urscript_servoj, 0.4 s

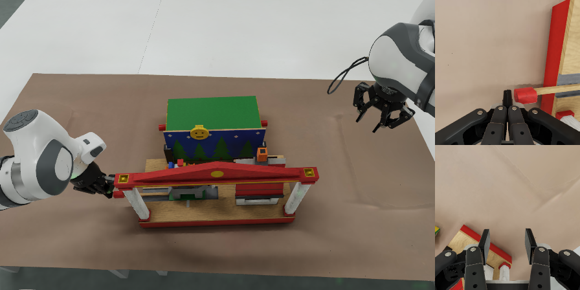R joints -18 -17 17 -122 6 106 44, 477 -386 264, 0 0 -100, -72 -70 0, 45. L joints 4 -29 -18 -163 -28 134 8, 340 322 69, 0 -20 -98, 7 -98 20, 1. Camera -2 -10 827, 57 2 -82, 4 -100 0
servoj([-0.3155, -0.2883, 0.2955, -2.1208, 0.0975, 1.8516, 0.7747]) # right
rq_move(124) # right
servoj([0.0709, -0.5133, -0.3179, -2.8376, -0.4940, 2.3344, 0.1383]) # left
rq_move(253) # left

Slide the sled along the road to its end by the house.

servoj([0.0324, -0.4957, -0.3646, -2.8179, -0.5304, 2.3580, 0.0843]) # left
rq_move(255) # left
